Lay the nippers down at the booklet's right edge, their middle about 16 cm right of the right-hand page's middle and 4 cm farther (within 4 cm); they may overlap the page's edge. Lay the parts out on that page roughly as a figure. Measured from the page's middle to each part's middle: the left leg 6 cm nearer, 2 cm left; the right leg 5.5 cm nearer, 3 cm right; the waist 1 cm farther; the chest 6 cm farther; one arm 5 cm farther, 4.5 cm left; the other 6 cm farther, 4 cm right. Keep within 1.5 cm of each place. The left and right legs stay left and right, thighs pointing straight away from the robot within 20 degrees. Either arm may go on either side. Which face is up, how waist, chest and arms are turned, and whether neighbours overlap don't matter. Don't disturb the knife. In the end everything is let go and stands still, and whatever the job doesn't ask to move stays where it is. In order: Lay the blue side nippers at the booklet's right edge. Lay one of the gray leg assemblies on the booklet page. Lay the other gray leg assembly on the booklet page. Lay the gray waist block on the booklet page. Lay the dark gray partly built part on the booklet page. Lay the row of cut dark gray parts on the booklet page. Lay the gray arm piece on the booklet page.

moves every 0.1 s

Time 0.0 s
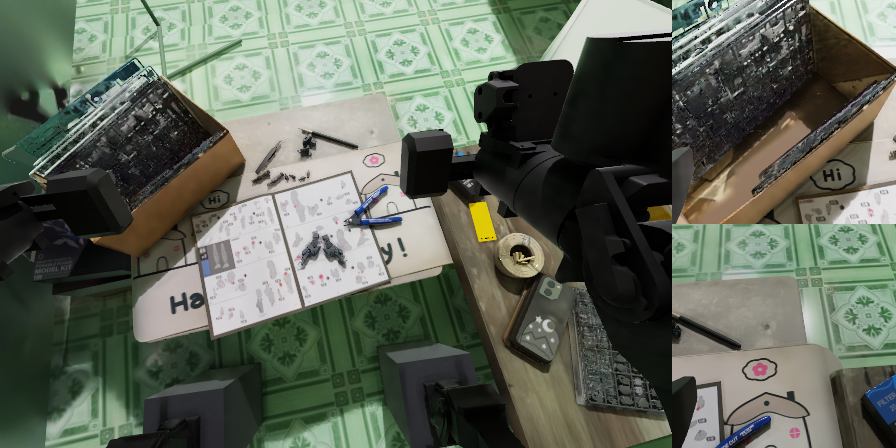C574 R537576303491565575599500512087 L422577287489566574599500515086

R499502501499501501500
R497509503495503504500
R495517507490505507500
R492526509485509510500
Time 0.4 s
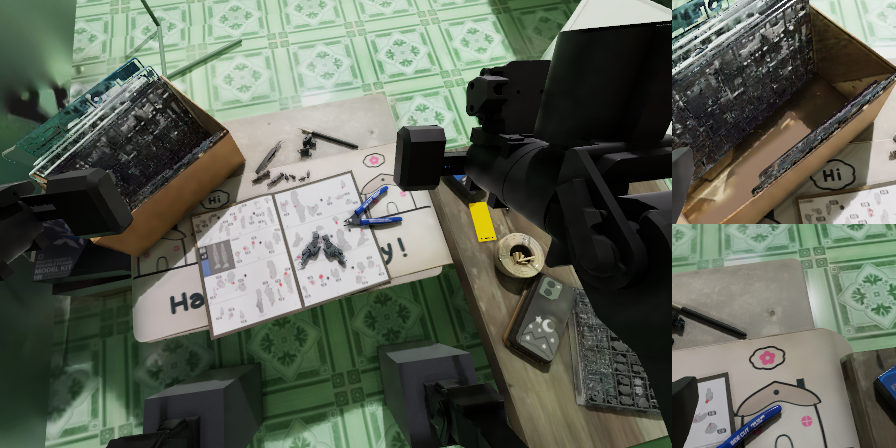C574 R535581305490571569600507507086 L422577287489566574599500515086

R489533510482512511500
R488539510479515512500
R487544509477518512500
R486546507476520511500
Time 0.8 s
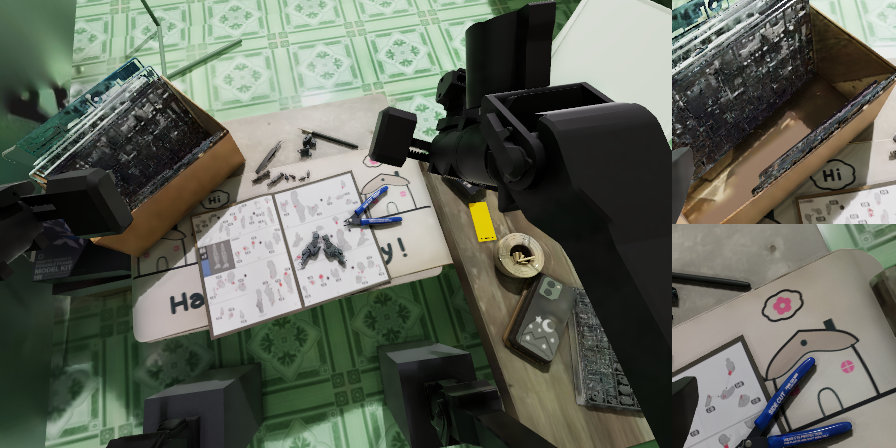C574 R530597308491587548596521480086 L422577287489566574599500515086

R486548504475522508500
R486547501475523506500
R488546498476523504500
R490542496479522502500
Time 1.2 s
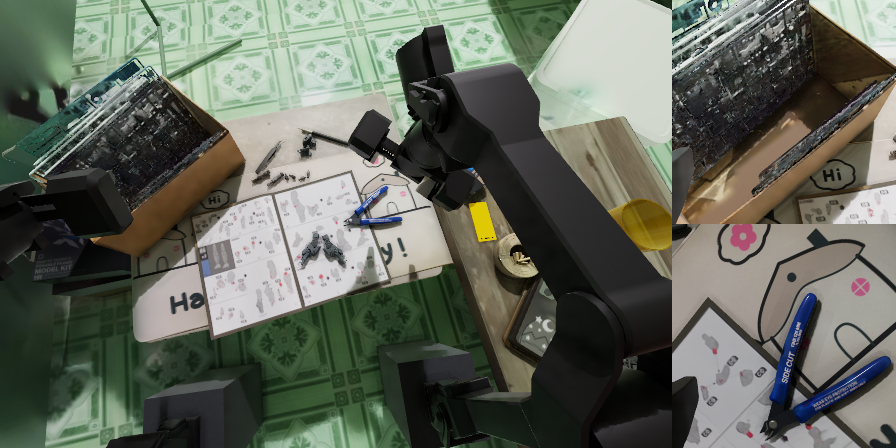C574 R525616308495598518582514445086 L422577287489566574599500515086

R491536495482519500500
R493530495485516498500
R494522496489512498500
R497513497494508499500
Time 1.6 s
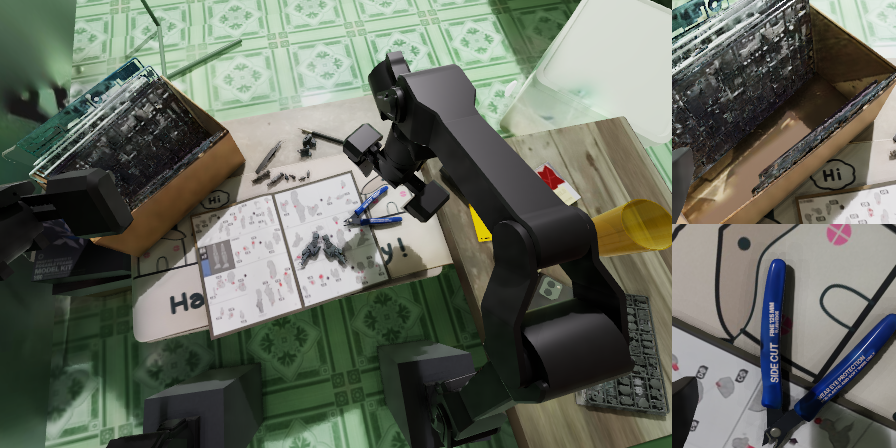C574 R523627306499600500570501428086 L422577287489566574599500515086

R498505499498503500500
hold
hold
hold
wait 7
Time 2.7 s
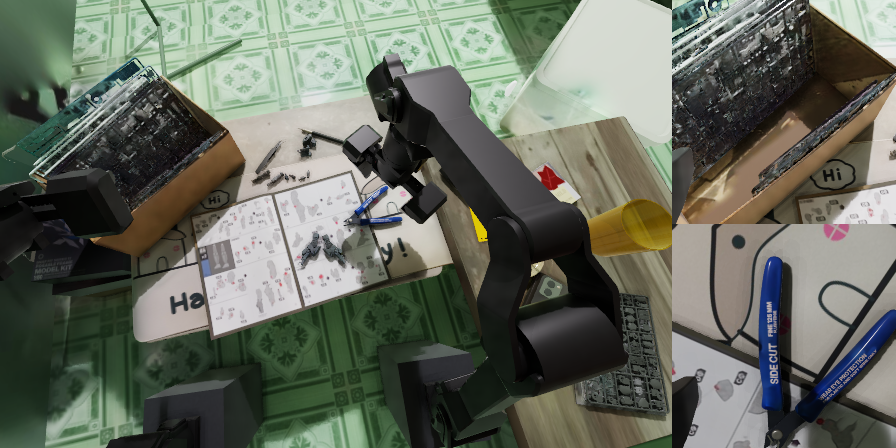C574 R522627306499600499568500427086 L422577287489566574599500515086

R499505502500500500460
R498511504500500499460
R496514504500500499460
R496515503500500500475
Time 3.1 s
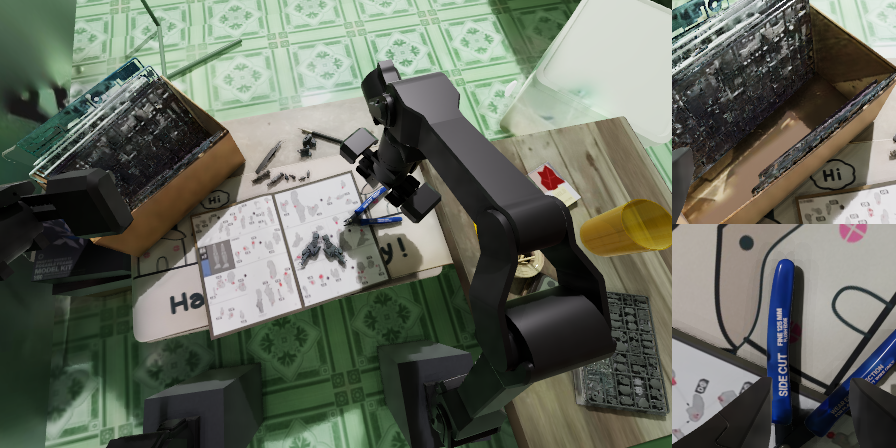C574 R521631307499600499569500428028 L422577287489566574599500515086

R497511503
R497511503
R496512504
R496514504500501499500
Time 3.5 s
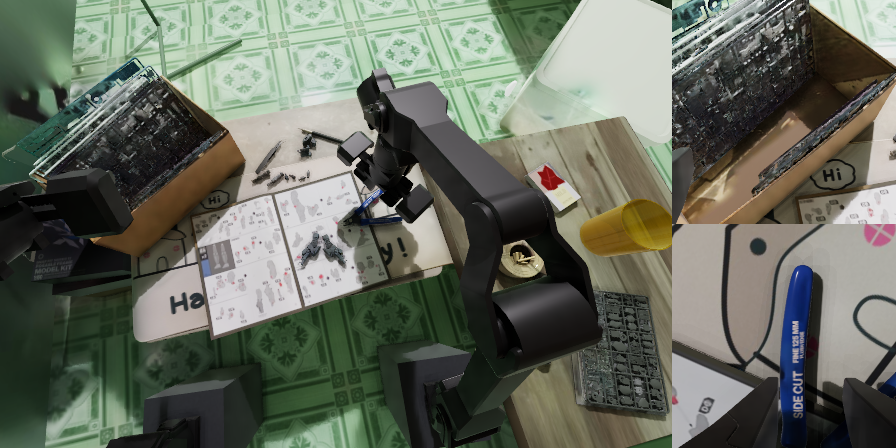C574 R520636308499600499569500427025 L422577287489566574599500515086

R496514504
R497511503
R499511502
R500512501
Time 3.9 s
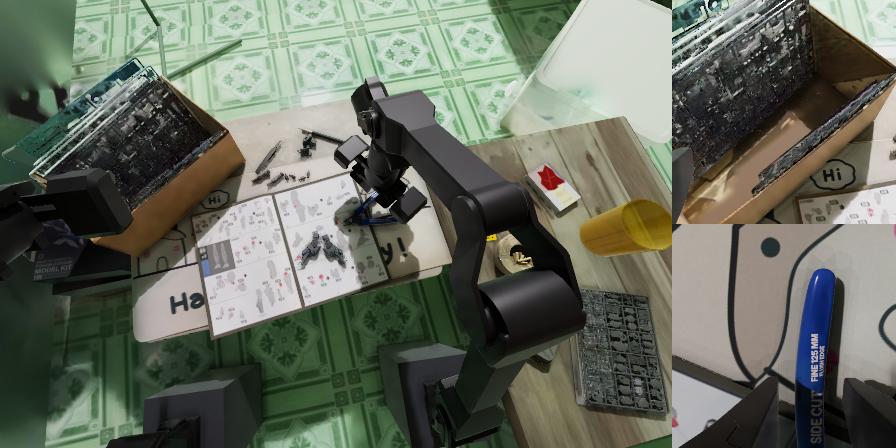C574 R519640309500600499568499427025 L422577287489566574599500515086

R500512499
R500509500
R500507500
R501504500
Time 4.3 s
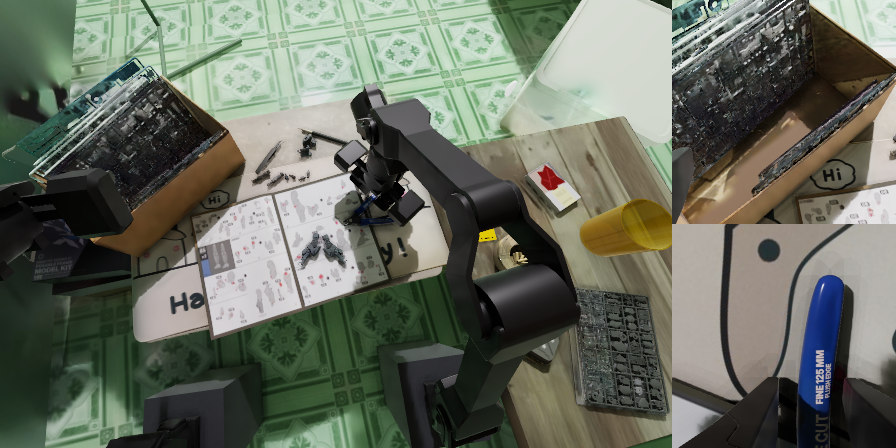C574 R519644309500600499568499427025 L422577287489566574599500515086

R500503499
R500501500500500500482
R500501500500500500482
R500501500500500500494
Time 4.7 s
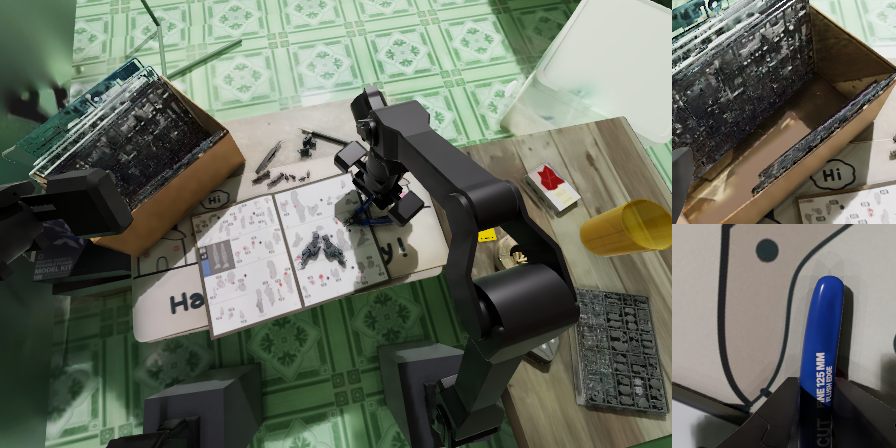C574 R519645309500600499568499427010 L422577287489566574599500515086

hold
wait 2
R500494500
R500488499
R500478499
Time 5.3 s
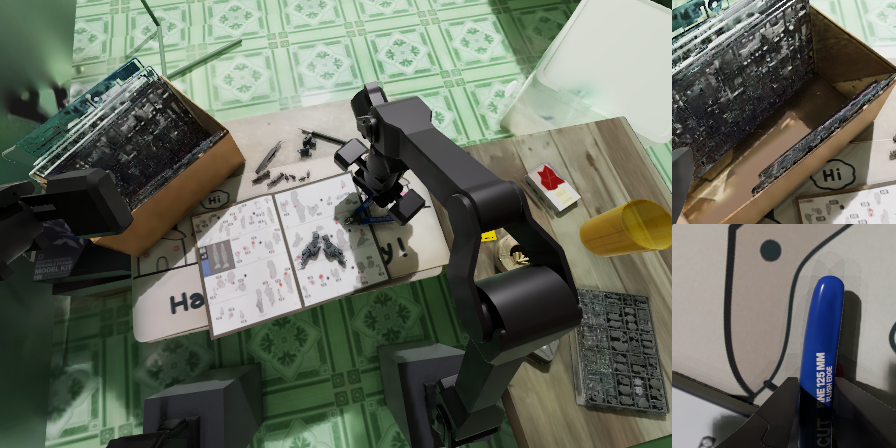C574 R519642309500600499568499427010 L422577287489566574599499515086

R500470499
R501479500
R500492500
hold
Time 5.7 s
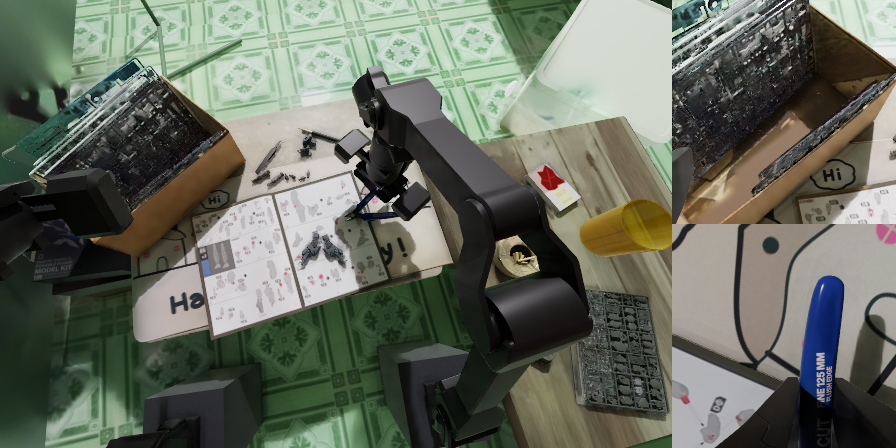C574 R519635309500600499568499427010 L422577287489566574599499515086

hold
hold
R516505506
R547516515
R557520516
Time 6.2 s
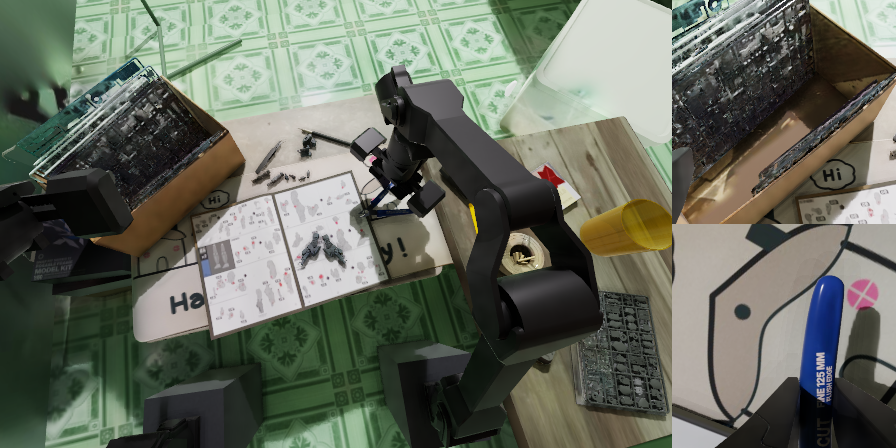C574 R530639313500600499568500427010 L422577287489566574599499515086

R533511508
R506502502
R497500500
hold
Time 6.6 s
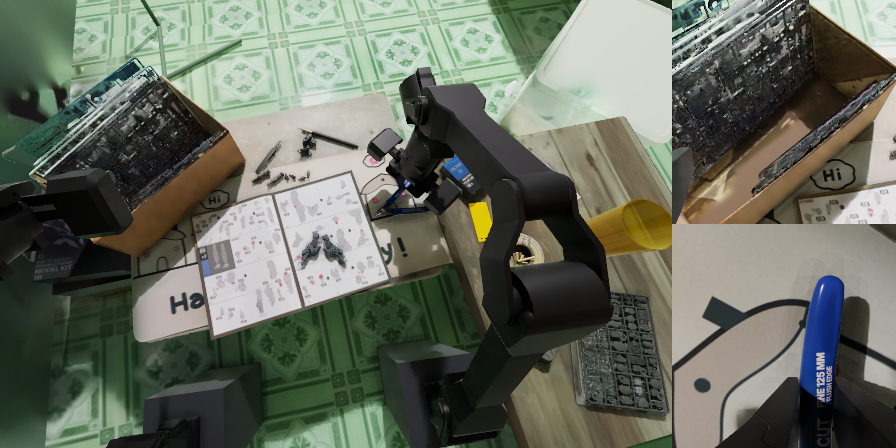C574 R535641314500600499569499427010 L422577287489566574599499515086

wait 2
R500505500500500499500
R500510500
R501508500
R501505500
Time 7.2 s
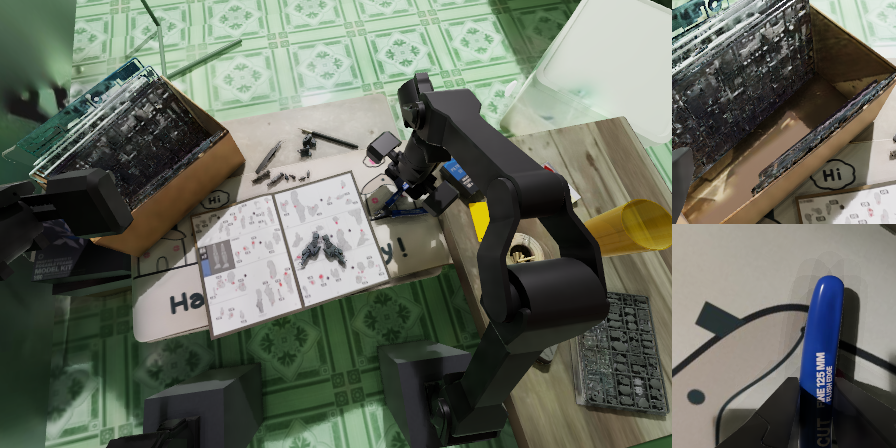C574 R535644314500600499568499427010 L422577287489566574599499515086

R500503500
R500502500501500499512
R500501500501500499512
R500500500500500500509
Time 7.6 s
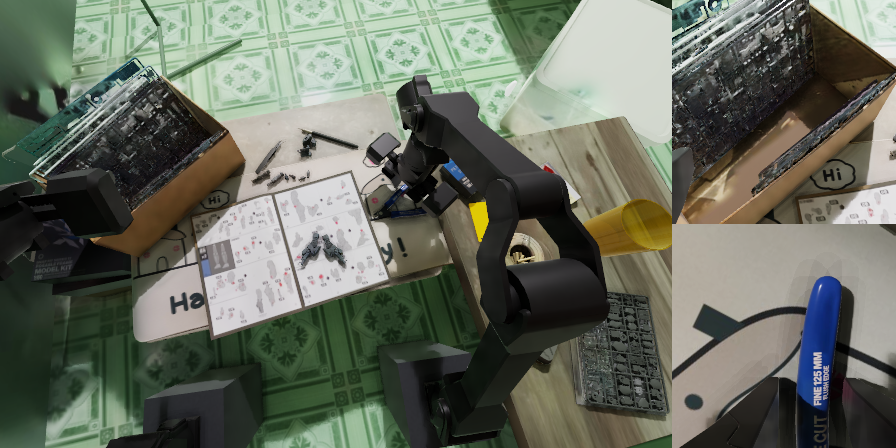C574 R535644314501600500568499427022 L422577287489566574599499515086

hold
hold
hold
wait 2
R500490500
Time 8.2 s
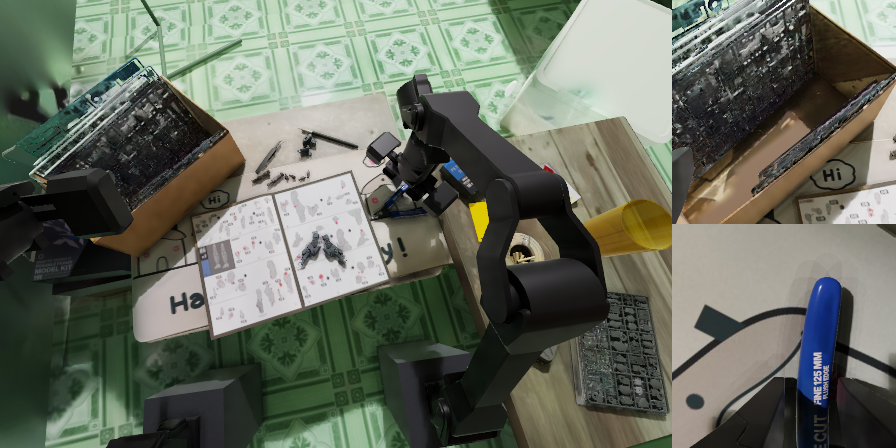C574 R535644314501600500568499427020 L422577287489566574599499515086

R500480499
R500473500501500500517
R500473499500500500517
R500483500500500500507
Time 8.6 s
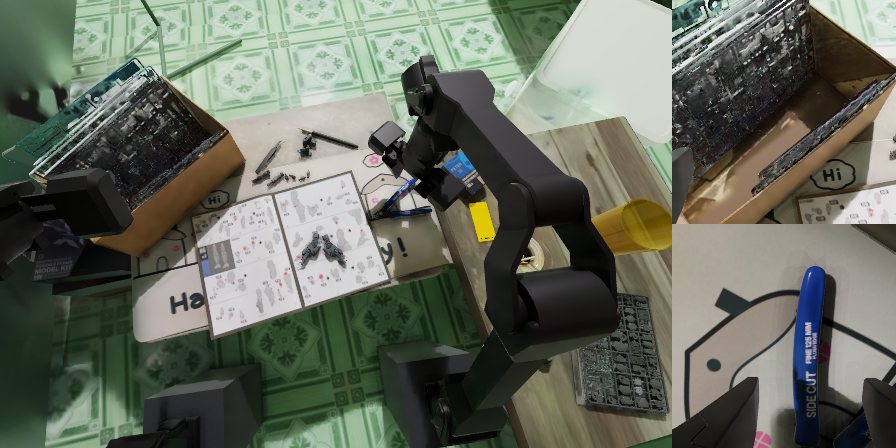C574 R535635314501600499568499427038 L422577287489566574599499515086

R500493500
hold
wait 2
R497500499500498500500
R491500497500493500500
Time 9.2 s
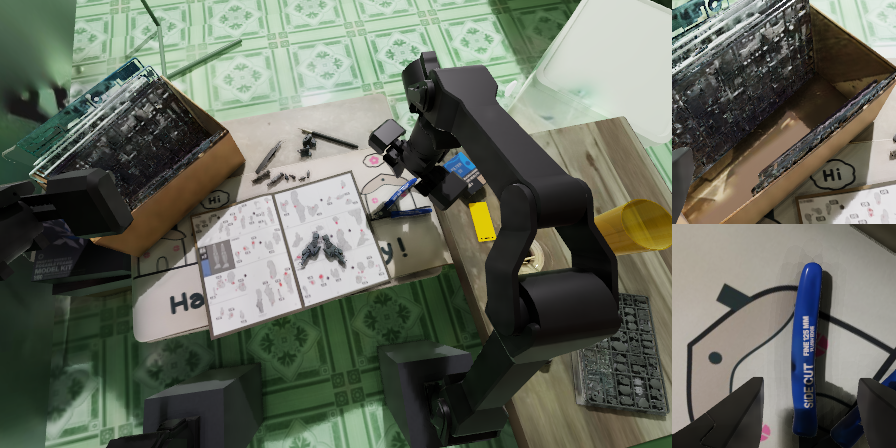C574 R534634313501600499569499428036 L422577287489566574599499515086

R483501492500484500500
R475501487500476499500
R469501483500469499500
R465501479500465499500
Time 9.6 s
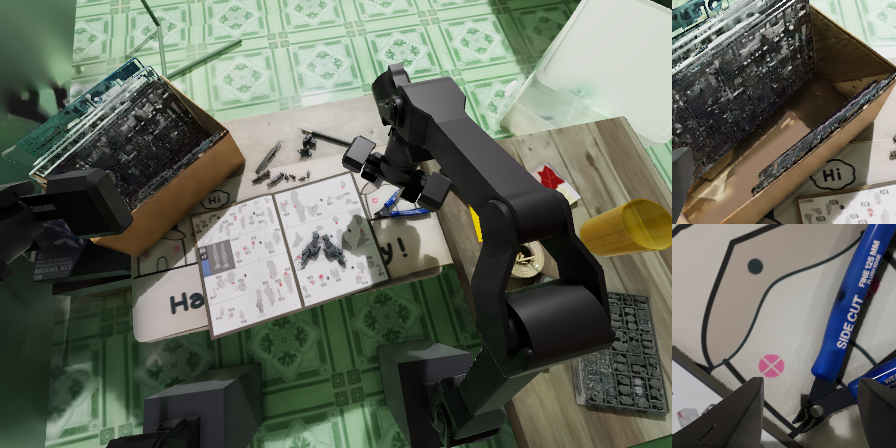C574 R524634308501600499590499456036 L422577287489566574599499515086

R463501475500461499500
R463502472500459499500
R464502469499457499500
R466502468500457499500
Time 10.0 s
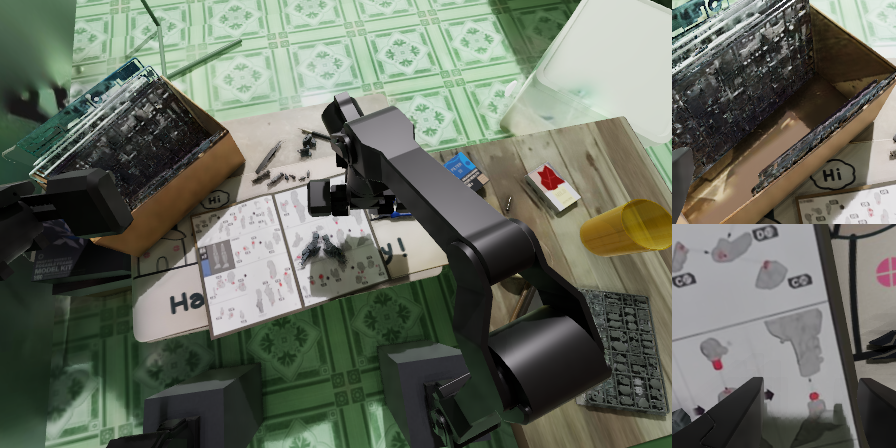C574 R509635297502600500599498512036 L422577287489566574599499515086

R470503468500459498500
R474503469500462498500
R479502473500467499500
R484502477500472500500
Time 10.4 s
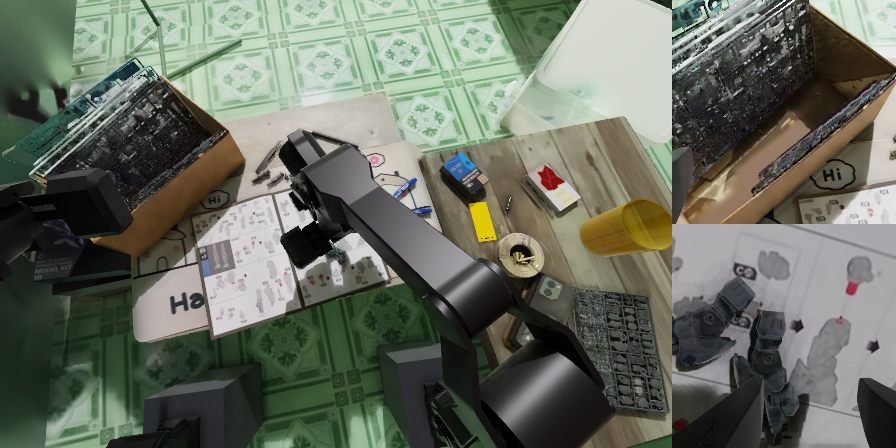C574 R500636286502600500583498555036 L422577287489566574599499515086

R488501482500479500500
R493501489500487499500
R498500496500495500500
hold
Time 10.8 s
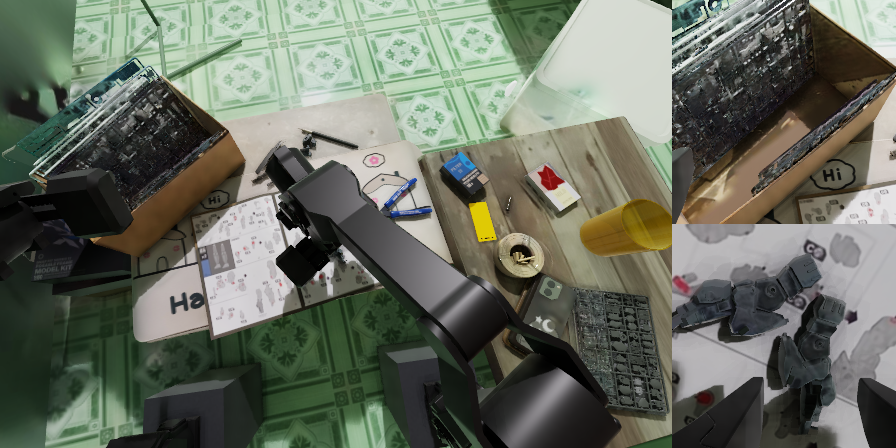C574 R497636281502600501571498570036 L422577287489566574599499515086

hold
hold
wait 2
R500506499499500499500
R500512499498500499500
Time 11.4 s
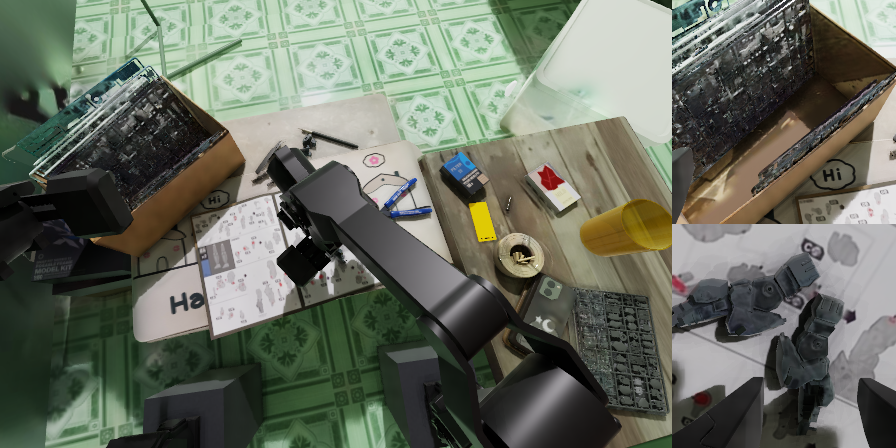C574 R497637281503600500571498570036 L422577287489566574599499515086

R500509500
R500509500
R500510501
R500512500
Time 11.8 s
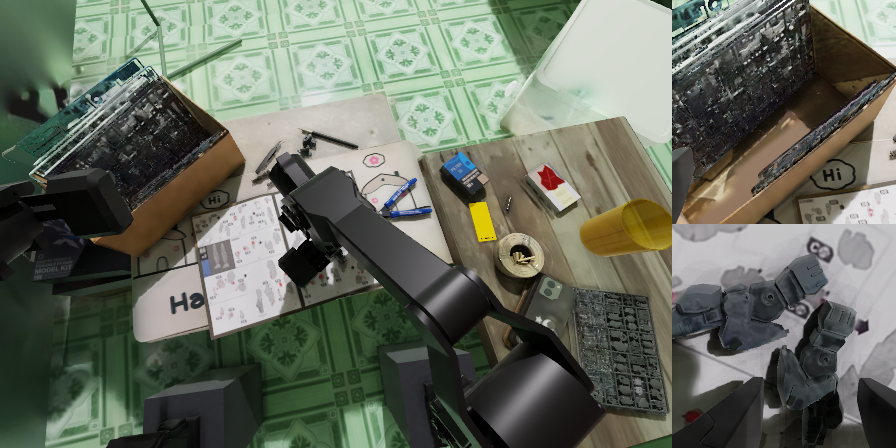C574 R497641281503600499571498570036 L422577287489566574599499515086

R501509500
R501507500
R500504500
R500503500
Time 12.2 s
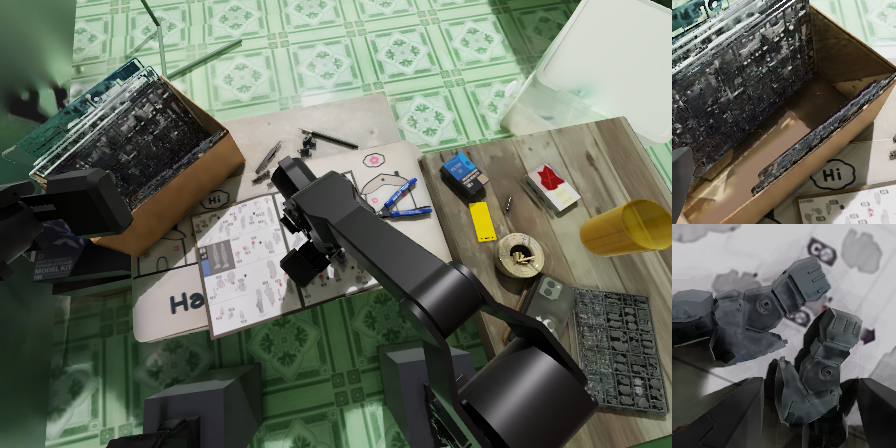C574 R497644281503600499571498570036 L422577287489566574599499515086

R501502500499500500484
R500501500499500500484
R500500500500500500493
hold
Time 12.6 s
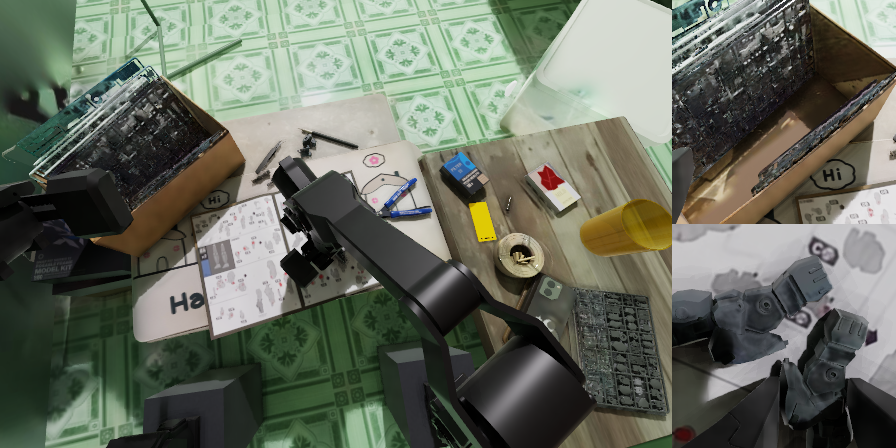C574 R497644281503600499571499571024 L422577287489566574599499515086

hold
hold
R500494500500500500506
R500487500
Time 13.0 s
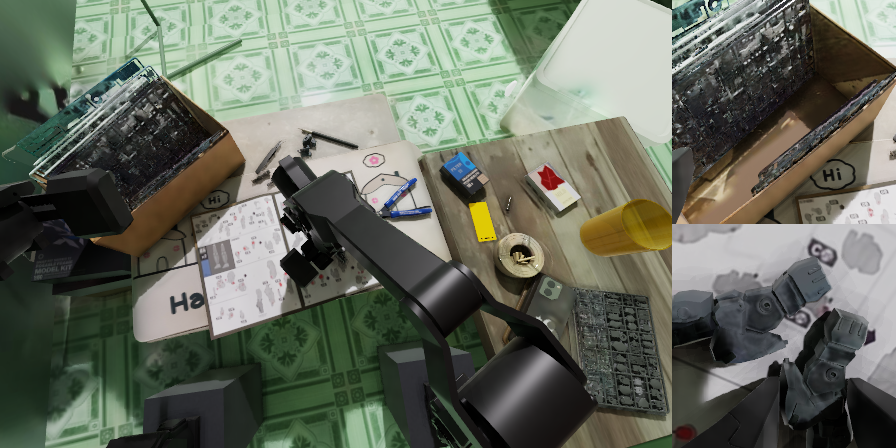C574 R497643281503600499571499571024 L422577287489566574599499515086

R499478501
R499473500
R500482500
R500494500
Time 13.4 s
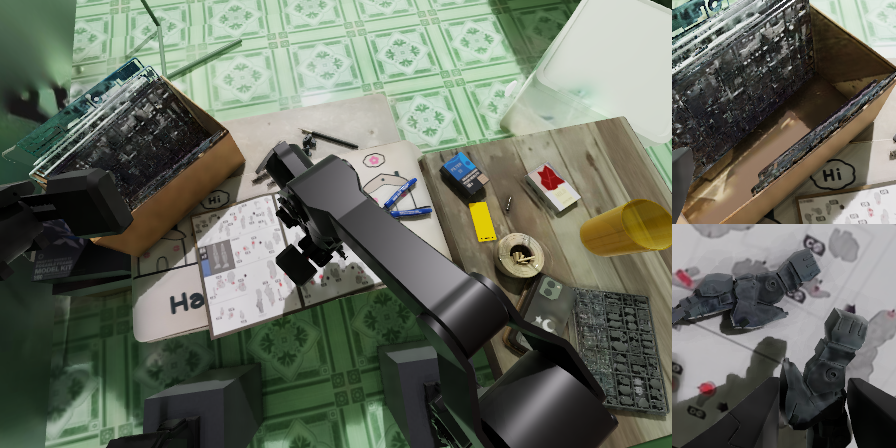C574 R497635281503600499571499571024 L422577287489566574599499515086

hold
hold
R503502499500504500500
R510506497500512501500
R517510495500522501500
